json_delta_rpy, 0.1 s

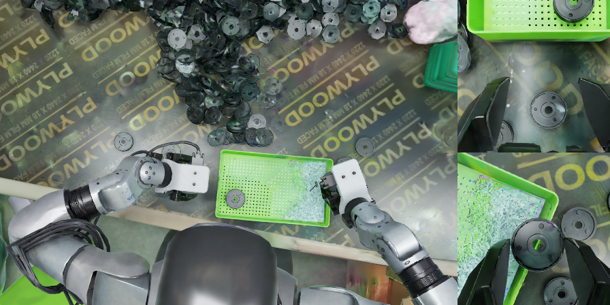R 193 -213 64, 45 20 -87, 42 -91 1, 43. L 168 79 54, 0 -53 -85, -100 0 -1, 59. Camera 147 18 878, 10 0 -99, 11 -99 2

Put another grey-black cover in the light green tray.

{"right": {"position": {"x": 0.1, "y": 6.5, "z": 0.0}, "rotation": {"roll": -0.1, "pitch": -0.1, "yaw": 1.0}, "grip": 0.34}, "left": {"position": {"x": 2.3, "y": 5.3, "z": -1.3}, "rotation": {"roll": -0.2, "pitch": 0.0, "yaw": 0.7}}}
